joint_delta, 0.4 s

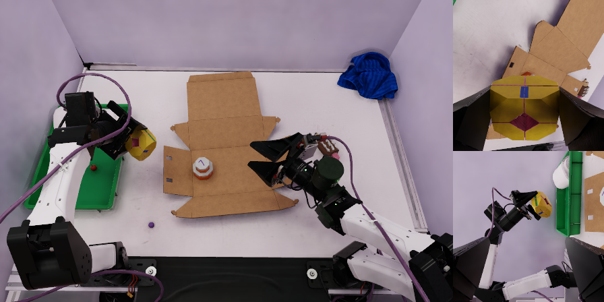R joints 33 59 19 41 -15 90, 248 -60 228, 68 73 1, 0 1 -100, 92. L joints 6 72 61 -38 16 -46, 329 272 185, 66 -19 -72, 50 -61 62, 72. Camera -178 9 943, 52 1 -85, 1 -100 0

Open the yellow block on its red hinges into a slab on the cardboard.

R593497499486682504501 L386433364727491303459
